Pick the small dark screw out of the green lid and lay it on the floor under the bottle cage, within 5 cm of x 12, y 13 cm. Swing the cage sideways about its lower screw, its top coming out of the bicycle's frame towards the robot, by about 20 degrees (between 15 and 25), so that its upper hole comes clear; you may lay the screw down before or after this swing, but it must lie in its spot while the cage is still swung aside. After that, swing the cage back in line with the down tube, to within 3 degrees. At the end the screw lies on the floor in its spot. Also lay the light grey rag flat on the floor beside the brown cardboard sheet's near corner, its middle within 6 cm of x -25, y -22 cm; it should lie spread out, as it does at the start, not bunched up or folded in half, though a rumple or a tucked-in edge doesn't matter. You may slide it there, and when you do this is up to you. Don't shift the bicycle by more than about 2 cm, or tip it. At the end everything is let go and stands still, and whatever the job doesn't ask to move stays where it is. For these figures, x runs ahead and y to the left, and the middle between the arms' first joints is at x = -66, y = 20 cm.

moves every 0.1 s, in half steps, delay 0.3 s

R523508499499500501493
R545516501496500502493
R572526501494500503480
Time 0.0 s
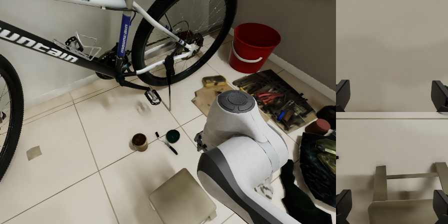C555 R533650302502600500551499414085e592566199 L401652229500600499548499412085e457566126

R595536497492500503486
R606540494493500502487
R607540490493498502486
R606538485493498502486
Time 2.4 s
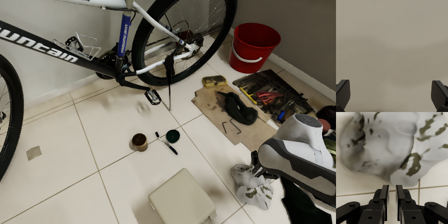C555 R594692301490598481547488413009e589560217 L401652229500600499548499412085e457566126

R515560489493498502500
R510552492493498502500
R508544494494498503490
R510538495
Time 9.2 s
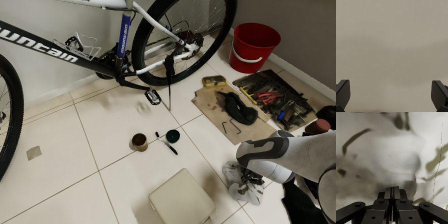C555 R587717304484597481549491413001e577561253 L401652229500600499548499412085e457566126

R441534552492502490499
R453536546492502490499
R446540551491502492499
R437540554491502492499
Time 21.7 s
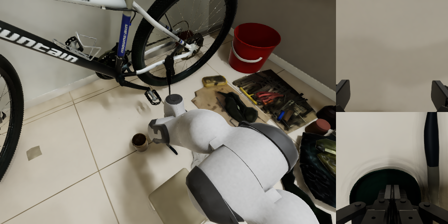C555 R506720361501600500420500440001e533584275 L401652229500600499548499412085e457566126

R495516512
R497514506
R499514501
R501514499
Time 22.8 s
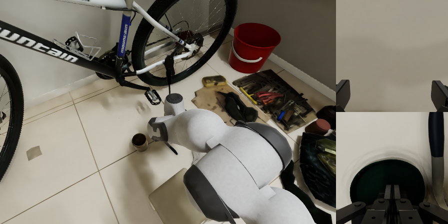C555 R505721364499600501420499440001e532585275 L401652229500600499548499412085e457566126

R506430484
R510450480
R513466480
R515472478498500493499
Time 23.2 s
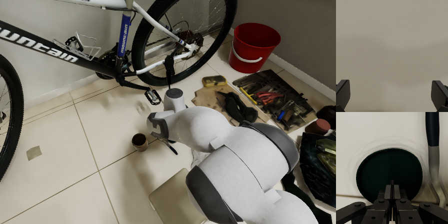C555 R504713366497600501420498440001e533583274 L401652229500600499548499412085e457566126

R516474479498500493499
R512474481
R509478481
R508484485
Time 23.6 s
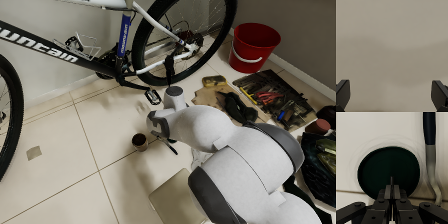C555 R504712366499600500421499439001e534582273 L401652229500600499548499412085e457566126

R505494491
R503500497
R501504501
R499506504
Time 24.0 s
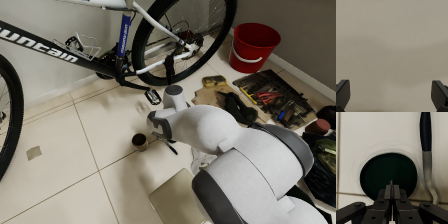C555 R505708363500600500420500440001e536579271 L401652229500600499548499412085e457566126

R497506506
R497504506
R497504506
R497504506
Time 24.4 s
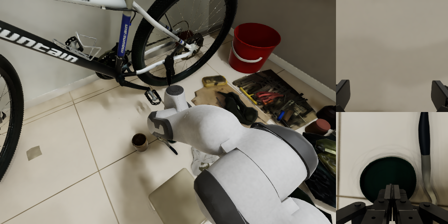C555 R506708363500600500420500440001e536579270 L401652229500600499548499412085e457566126

R497504506
R497504506
R497504506
R497504506
R497504506
R497504506
R497504506
R497504506
R497504506
R499502504
hold
R497510503500502500533
R497516503500502500533
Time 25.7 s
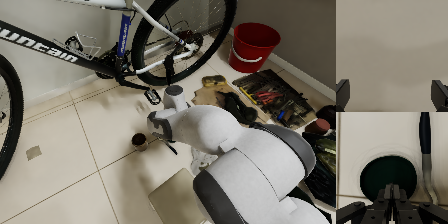C555 R505709363500600500420500440001e536579271 L401652229500600499548499412085e457566126

R497522503500502500531
R497524503499502501520
R497522503500502503509
R497520506
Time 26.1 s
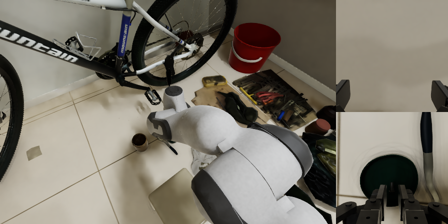C555 R505710363501600500420501440026e535580271 L401652229500600499548499412085e457566126

R497520506
R496514504
R496508502
R496504502
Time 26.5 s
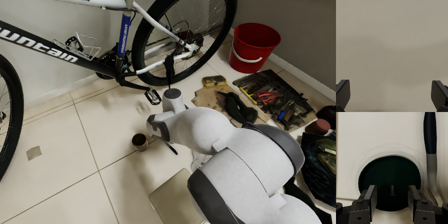C555 R505714364502600501420502440034e533582272 L401652229500600499548499412085e457566126

R496500502497502506500
R496498502497502506500
R494498500497502506500
R496500499497502506500
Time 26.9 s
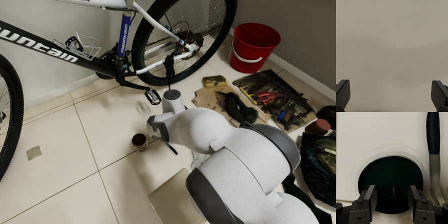C555 R505715364502600501420503440034e533583273 L401652229500600499548499412085e457566126

R497500497
hold
hold
hold
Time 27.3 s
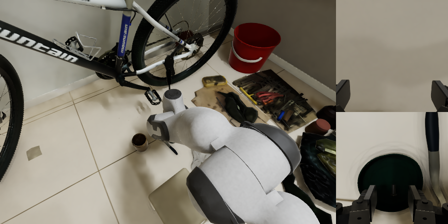C555 R505715364501600501419501441034e533583274 L401652229500600499548499412085e457566126

hold
hold
R497504500499492499488
R496508504497484500488
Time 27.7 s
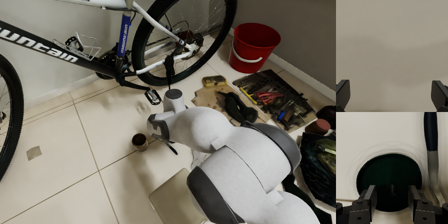C555 R505715364500600500419500441034e533583274 L401652229500600499548499412085e457566126

R492512509497476500489
R495512512500480500500
R498516511500488500500
R500520508
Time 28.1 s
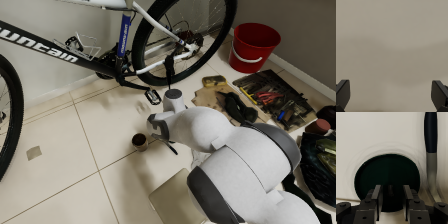C555 R504715364499600499424499435022e534583274 L401652229500600499548499412085e457566126

R500522506
R500522506
R497524506
R499518507
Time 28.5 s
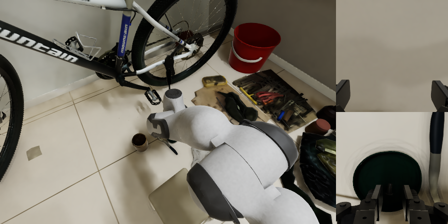C555 R504717365499600498427498432022e534584276 L401652229500600499548499412085e457566126

R498516509
R499516510
R499514510
R499514510
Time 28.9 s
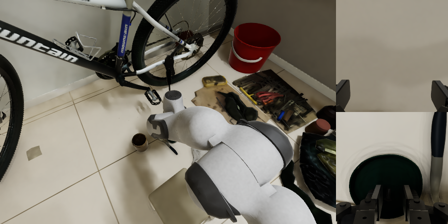C555 R504720364499600497427498431022e533586277 L401652229500600499548499412085e457566126

R499514510
R499514510
R498514509
R498514509
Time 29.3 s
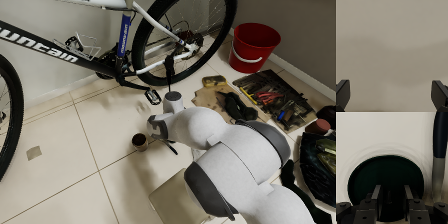C555 R504721364499600497427498431022e533587277 L401652229500600499548499412085e457566126

R498516509
R498520509
R499518507504500498478
R499518507504500498478
R499518507504500498479
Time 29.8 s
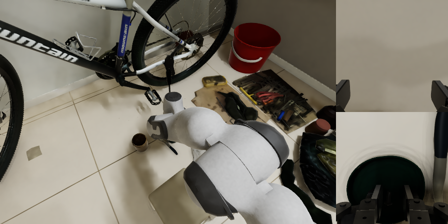C555 R504722364499600497427497431022e532587278 L401652229500600499548499412085e457566126

R500520506503500497493
R500520506503500497492
R500500500500500500492
hold
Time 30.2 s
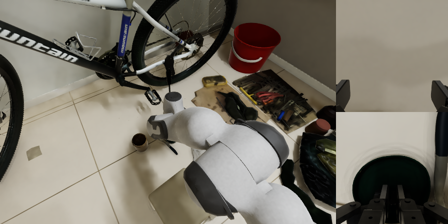C555 R504722365499600498427498431008e532587278 L401652229500600499548499412085e457566126

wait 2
R500490500501502499492
R500478500503502497492
R500458500
R500436500
R503416497
R507400493
R509416490
R512438487503504494492
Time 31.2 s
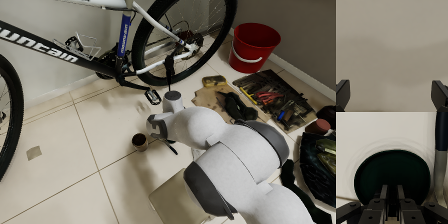C555 R503719366498600499427498431008e533586277 L401652229500600499548499412085e457566126

R515462484501504493492
R516478482501504493492
R518484481500502492492
R519484482501502493492
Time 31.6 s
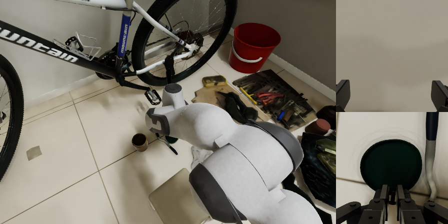C555 R501710367496600499427497431008e535583274 L401652229500600499548499412085e457566126

R516484482501502493492
R511484485
R507486490
R503490494
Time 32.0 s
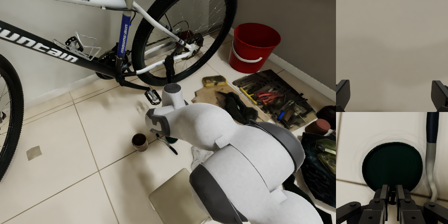C555 R503710366499600499427499432008e535582274 L401652229500600499548499412085e457566126

R501496499
hold
R500504503
R499506504
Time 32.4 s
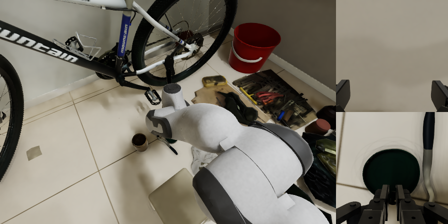C555 R504708365500600500427500432008e536580272 L401652229500600499548499412085e457566126

R499504504
R499504504
R499504504
R499504504
R499504504
R499504504
R499504504
R499504504
R499504504
R499504504
R499504504
R497504506
R497502506
R497500506
R479484500503498503492
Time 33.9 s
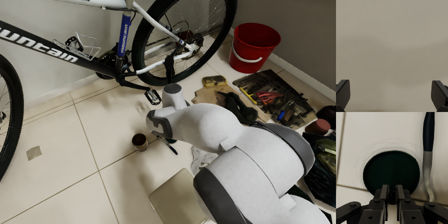C555 R504708364500600499427500432008e536580272 L401652229500600499548499412085e457566126

R460468493504498504492
R427444482509494508492
R401422469512492511492
R391422471510492512492
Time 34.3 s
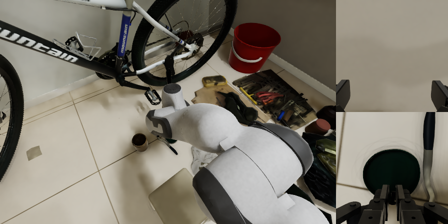C555 R502707365500600500427500432008e536580271 L401652229500600499548499412085e457566126

R394430476509494511492
R405444486508496510492
R442464493505498507492
R443476500503498506492
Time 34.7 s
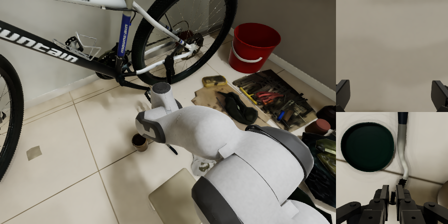C555 R486699363496600506430501429008e534578268 L401652229500600499548499412085e457566126

R438482508
R421486515503498503492
R434492513
R427500517503498503492
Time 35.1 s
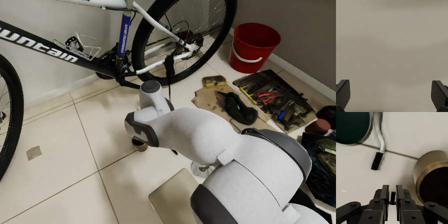C555 R476695363492599508431500428008e533579267 L401652229500600499548499412085e457566126

R423504522
R412504525503498503492
R432502521
R426504522
